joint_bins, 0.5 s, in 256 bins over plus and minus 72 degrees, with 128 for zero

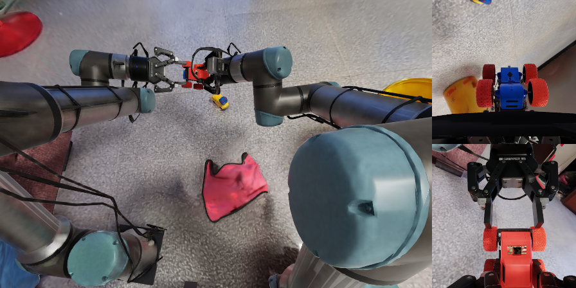R joints 104 -66 109 -176 -49 104, 582 148 337, 36 75 -55, 83 1 56, 38. L joints 91 -67 116 -173 -158 90, 561 199 363, 22 -93 -30, 83 1 56, 61. Camera 73 -2 876, 42 11 -90, 12 -99 -6

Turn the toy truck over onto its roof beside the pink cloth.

128 128 128 128 128 128 1 126 129 128 123 129 124 179
